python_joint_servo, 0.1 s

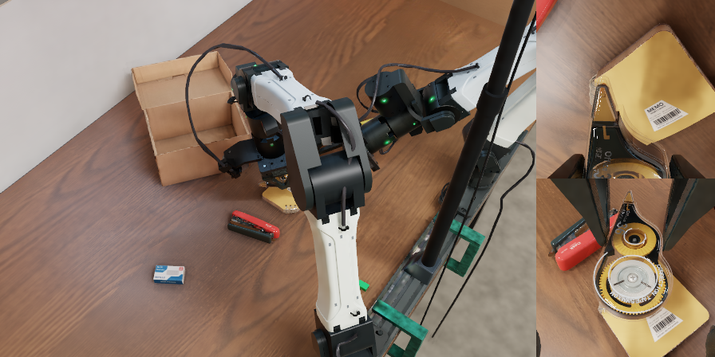R joints 35 66 17 16 -16 -10, 233 -33 105, 51 69 -52, 80 -60 0, 75. L joints -35 115 90 -69 12 -80, 289 27 91, -14 -14 -98, 74 -67 -1, 39. Camera -117 601 956, 38 -50 -78, -80 -61 0
right.servo_j([0.617, 1.153, 0.304, 0.273, -0.284, -0.168])
right.gripper.move(0.075)
left.servo_j([-0.608, 2.002, 1.575, -1.196, 0.209, -1.395])
left.gripper.move(0.039)

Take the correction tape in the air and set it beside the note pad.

right.servo_j([0.620, 1.133, 0.302, 0.278, -0.239, -0.134])
right.gripper.move(0.074)
left.servo_j([-0.603, 2.007, 1.573, -1.194, 0.225, -1.437])
left.gripper.move(0.000)
